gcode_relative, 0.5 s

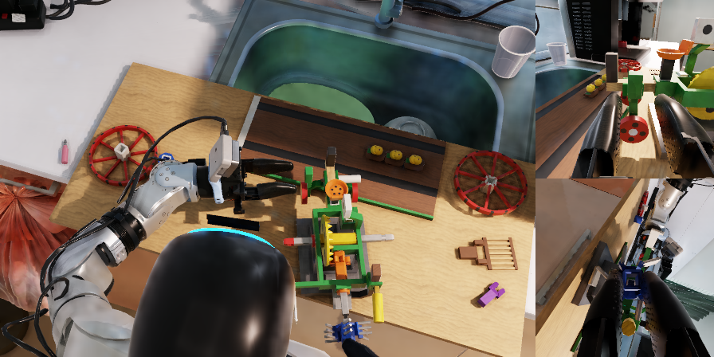R 90 -130 90, 59 76 -27, -4 37 93, 16. L 319 -9 101, 20 -98 5, -98 -20 4, 28. Camera -90 -50 860, 47 8 -88, 16 -99 0

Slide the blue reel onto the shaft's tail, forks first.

T1 G91 G1 X1.6 Y0.3 Z0.7 A-1.6 B-1.3 C0.1 S0.0
T2 G91 G1 X0.0 Y0.0 Z0.0 A0.0 B0.0 C0.0 S28.5
